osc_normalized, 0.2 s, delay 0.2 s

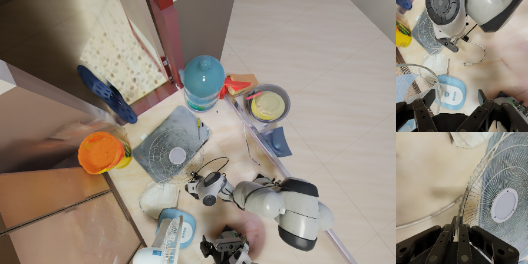R 466 -23 78, 34 -9 -94, 94 -7 35, 9. L 241 143 387, 32 1 -95, -81 -51 -28, 87. Camera 528 -131 1191, 10 -14 -99, -81 -59 0

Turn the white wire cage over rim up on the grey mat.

[0.000, -0.003, -0.003, -0.003, 0.001, 0.006, 1.00, 0.000, 0.000, 0.000, 0.000, 0.000, 0.000, -0.99]
